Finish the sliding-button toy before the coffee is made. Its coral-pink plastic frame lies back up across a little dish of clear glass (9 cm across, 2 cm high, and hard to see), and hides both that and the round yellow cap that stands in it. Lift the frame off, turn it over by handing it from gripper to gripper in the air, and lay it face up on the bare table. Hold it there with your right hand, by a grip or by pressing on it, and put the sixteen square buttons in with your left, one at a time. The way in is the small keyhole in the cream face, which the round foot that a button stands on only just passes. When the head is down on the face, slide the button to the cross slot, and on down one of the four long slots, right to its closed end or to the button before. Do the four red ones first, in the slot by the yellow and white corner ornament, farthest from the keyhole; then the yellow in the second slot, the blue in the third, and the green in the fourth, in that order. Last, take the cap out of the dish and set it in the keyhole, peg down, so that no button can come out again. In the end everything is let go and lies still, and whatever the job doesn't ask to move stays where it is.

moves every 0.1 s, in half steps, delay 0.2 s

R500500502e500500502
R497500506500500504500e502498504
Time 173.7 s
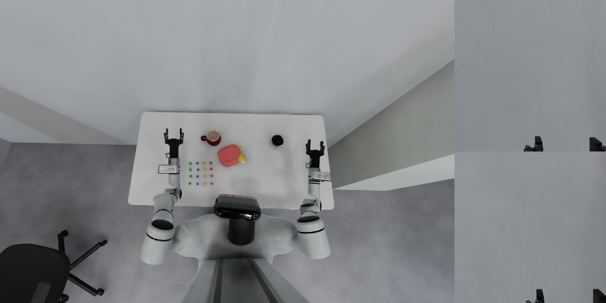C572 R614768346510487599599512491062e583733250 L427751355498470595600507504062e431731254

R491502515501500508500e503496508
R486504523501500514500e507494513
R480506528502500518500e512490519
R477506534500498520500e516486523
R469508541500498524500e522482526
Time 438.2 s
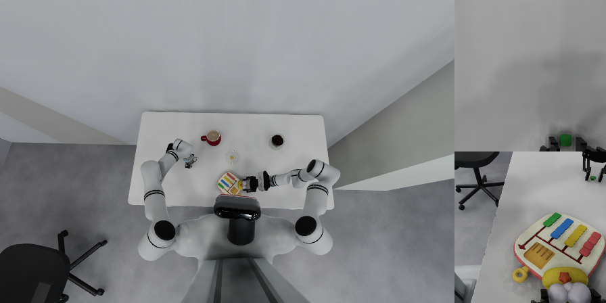C572 R520811293429571500500500600052e586699290 L441814324500600500525500597019e424703283

hold
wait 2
L502476500
L504454500
L519456486502506500490
L538466473502510500490
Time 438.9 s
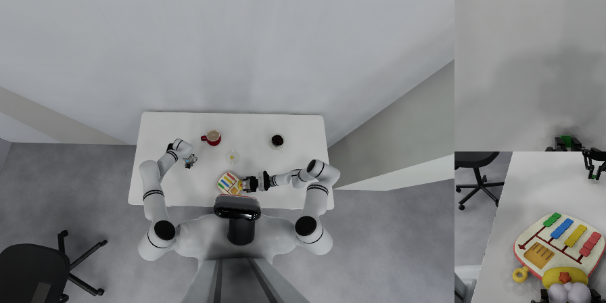C572 R520811293429571500500500600052e586699290 L442810324500600499525501597012e422702283

L539478466500510500490
L537488467500510502490
L547496462500512502490
L555500459500514500490
L556500457500514498490
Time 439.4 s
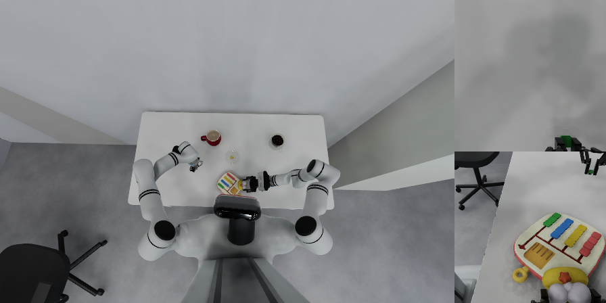C572 R520811293429571500500500600052e586699290 L453805315500600500532500595012e419698283

L556500457500514498490
L555500459500514500490e525498512
L558500457500514500490e529498514
L563498458502514498490
L559500459502514498490
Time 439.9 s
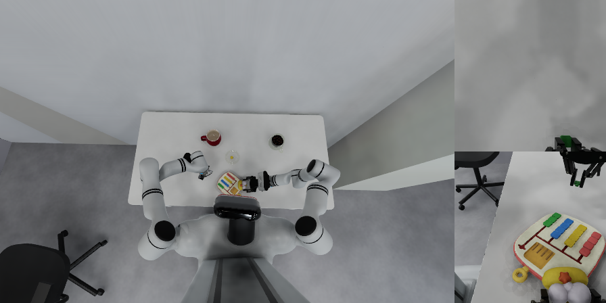C572 R520811293429571500500500600052e586699290 L467805304501600500542499591013e424700285

L556500457500514500490
L558500455500514500490
L558500455500514500490
L558500457500514500490
L560500457500514498490
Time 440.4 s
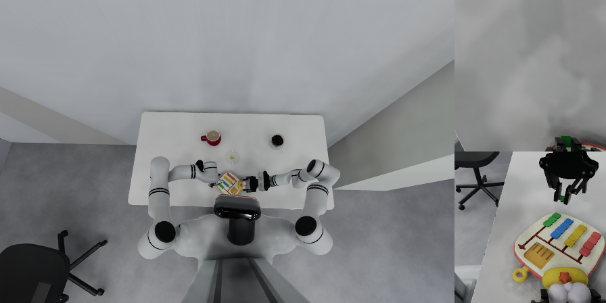C572 R520811293429571500500500600052e586699290 L482805294502600500551499586013e433702286

L558500455500512498490
L552500457500512500490
L549500462500512500490
L541500468500510500490
L530500475500508500490
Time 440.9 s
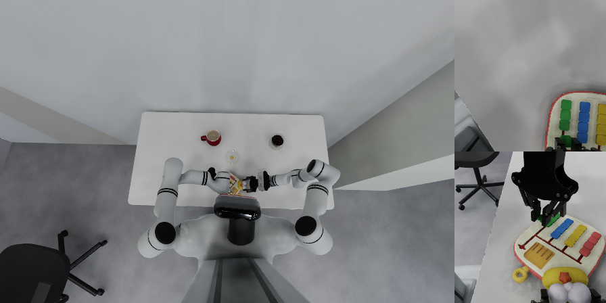C572 R520811293429571500500500600052e586699290 L496805283503600500560498580013e444705286

L523500482
L517506486502504500490
L515510491
L513510491
L511508493500502500490
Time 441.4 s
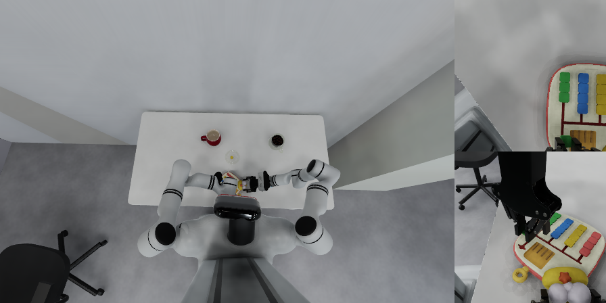C572 R520811293429571500500500600052e586699290 L501806279503600500563498577013e450706285

L509508493
L509508493500504500490
L511508493
L508504497
hold
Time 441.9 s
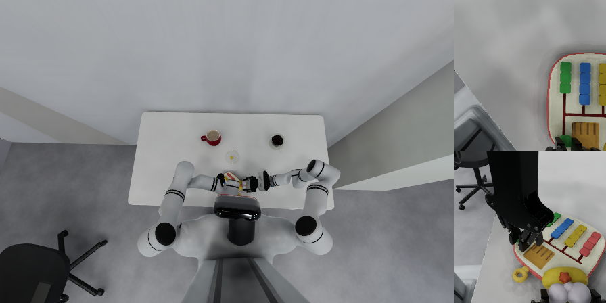C572 R520811293429571500500500600052e586699290 L504808277504600500564498576013e452708284

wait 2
L498502502
L496504502
L496504502
L498504502
L498504502
